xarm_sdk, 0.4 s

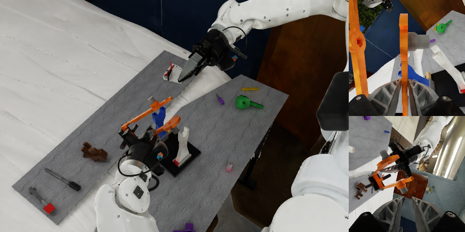R 427 -43 480, 12 96 -26, -26 29 92, 18. L 431 86 356, 33 -88 -34, -72 0 -69, 8. Camera 108 450 1038, 36 -52 -78, -82 -57 0
right.set_servo_cartesian([426.8, -43.0, 480.5, 105.9, 16.2, 177.2])
right.set_gripper_position(187)
left.set_servo_cartesian([430.6, 85.6, 356.4, -116.2, -39.4, -142.2])
left.set_gripper_position(82)

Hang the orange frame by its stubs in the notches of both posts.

right.set_gripper_position(188)
left.set_servo_cartesian([426.9, 98.4, 324.7, -142.3, -61.4, -127.7])
left.set_gripper_position(0)
